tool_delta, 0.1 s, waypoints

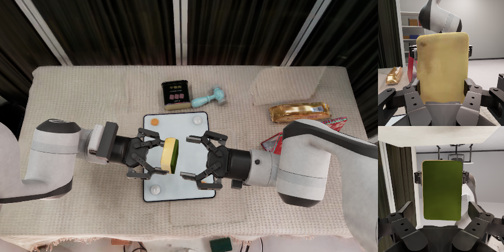R 9 640 189, -99 1 16, -16 0 -99, 85. L -41 677 195, 99 1 -16, -16 0 -99, 59. Camera 847, 2 92 39, 100 -3 0

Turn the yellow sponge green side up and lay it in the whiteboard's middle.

R500499500500499500500 L500498500500501500460
